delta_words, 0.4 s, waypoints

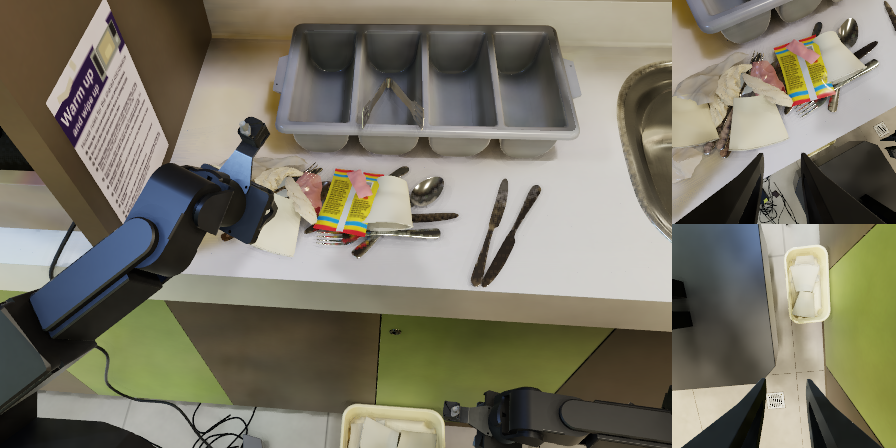R 212 1019 239, -26 96 6, 19 -1 98, 29. L -124 595 437, 33 80 51, 85 -1 -53, 29. Camera 1650, -3 83 56, 100 4 0

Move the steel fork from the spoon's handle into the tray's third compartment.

R right 37 up 154 away 16 ccw 3 tipright 3 open 1 L right 1 up 8 near 4 tipaway 1 open 2
